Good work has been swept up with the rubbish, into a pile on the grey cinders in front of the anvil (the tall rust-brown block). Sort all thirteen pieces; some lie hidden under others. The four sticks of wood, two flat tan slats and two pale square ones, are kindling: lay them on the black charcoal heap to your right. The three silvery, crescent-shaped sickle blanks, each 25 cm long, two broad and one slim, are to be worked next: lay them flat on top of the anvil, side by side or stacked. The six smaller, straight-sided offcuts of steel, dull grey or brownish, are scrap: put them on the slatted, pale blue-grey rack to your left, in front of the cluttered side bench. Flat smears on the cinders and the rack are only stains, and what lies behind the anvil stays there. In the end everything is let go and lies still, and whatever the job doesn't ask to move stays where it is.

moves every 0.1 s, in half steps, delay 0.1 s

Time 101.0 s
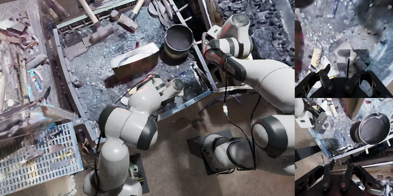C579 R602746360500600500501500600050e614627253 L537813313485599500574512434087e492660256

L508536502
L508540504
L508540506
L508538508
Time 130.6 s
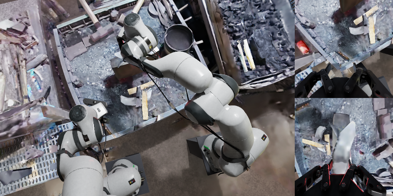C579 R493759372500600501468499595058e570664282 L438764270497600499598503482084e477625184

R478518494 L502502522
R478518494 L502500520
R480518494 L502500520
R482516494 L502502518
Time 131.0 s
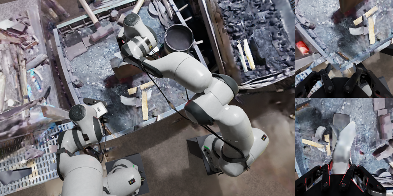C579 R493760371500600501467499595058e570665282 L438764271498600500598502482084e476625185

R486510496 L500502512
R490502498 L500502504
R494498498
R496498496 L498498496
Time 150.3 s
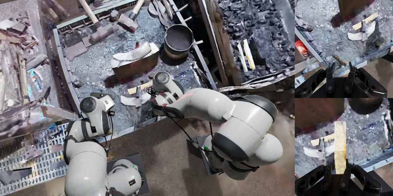C579 R531785315502600500600498506041e585635255 L447769280496600500599504490055e474624196

R659410552500494504490 L566544571496476508500
R657412553500496504490 L566544571496480506500
R653414555500496504490 L566544571498482502500
R651416555500494504490 L568544571498486498500
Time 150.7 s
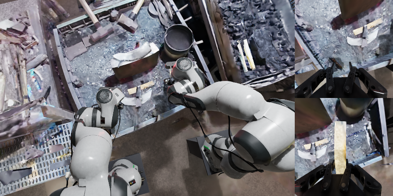C579 R555773327502600500600498508041e600629252 L457774289490600498600510500055e472626207

R649418555500494504490 L568544571498490496500
R647422555500494504490 L568544571498492496500
R645426557500494504490 L570544570498494496500
R647432561500494504490 L572544570498492496500
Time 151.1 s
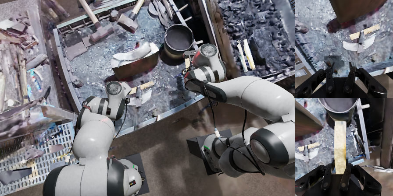C579 R579763338502600500599498511041e611626248 L466779298491600496599509504055e469629219

R647436565500494504490 L574544570498490496500
R651446565500494502490 L572542568498488498500
R653452565500494502490 L569542566498488500500
R655462563500494502490 L565540561496488500500
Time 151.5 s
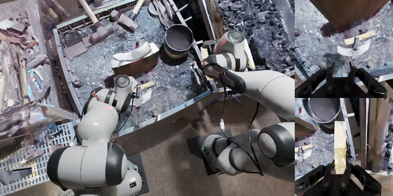C579 R603754348501600500599499514041e617626247 L476785307492600496599508508055e468634230

R655472565 L559540557496490500500
R658486567500496500490 L551540553496492498500
R656496569498496502490 L547540551496494498500
R656504571498496502490 L541542545496496496500
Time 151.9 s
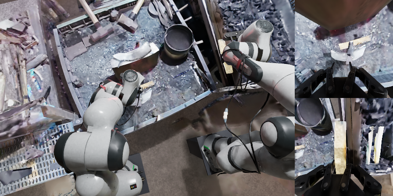C579 R630748357501600501599499517041e619627250 L485791315494600496599507511055e468639239

R658506573498496502490 L539542541496496494500
R662508574498496502490 L535544535496496494500
R662508574498494502490 L533544533498496494500
R664508576 L529542527498498494500
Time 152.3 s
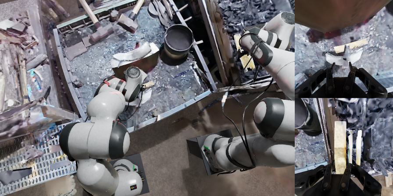C579 R655748365501600500598499519041e619631262 L490797320496600495599504511055e468645247

R666506578500496502490 L527540525
R664506578500496502490 L522536522
R660506580502494502490 L518532518
R648510579502494502490 L514528514
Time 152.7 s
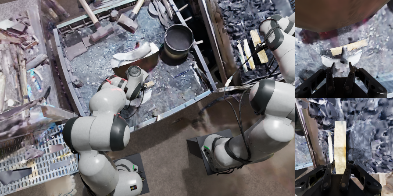C579 R682748372501600499598499522041e622639277 L492803322498600493599502511055e468650252

R638514577502496504490 L512526512
R616532571502496504490 L510522510
R597546566502496504490 L510520510
R565558555504496504490 L510516510
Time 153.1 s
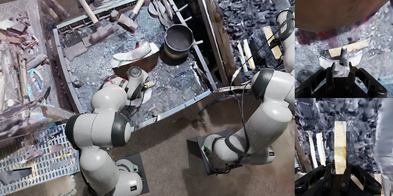C579 R703750379502600498597499524041e631651288 L493807322498600493599502511055e468653254

R539564545504498504490 L510514510
R515556536504498504490 L510512510
R503544530506498504490 L510510510
R497530526508498504490 L508510510
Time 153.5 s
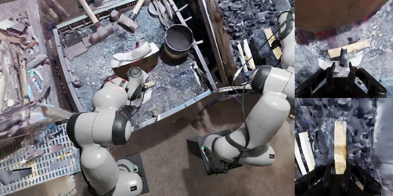C579 R710760383501600496597500525041e637660295 L493809322498600493599502511055e468654255

R499520524510500502490 L508508510
R501514524510500502490 L508508508
R502510522510500502490 L510508508
R500508522510500502490 L510506508
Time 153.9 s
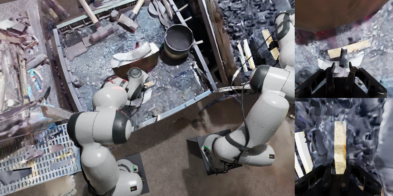C579 R710764383501600495597500525041e637662296 L493810322498600493599502511055e468655256

R500508522510502502490 L510502508
R500508522510502502490 L510500510
R500508522510502502490 L510500510
R500508522510502502490 L508500508
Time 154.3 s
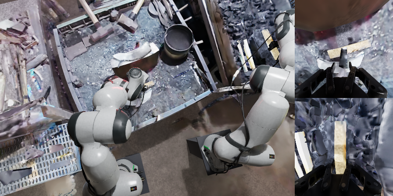C579 R710764383501600496597500525041e637662296 L493811323498600494599502511055e469655256

R500508518508500502490 L508500504
R500508516508500502490 L506502502
R500508512
R500508508
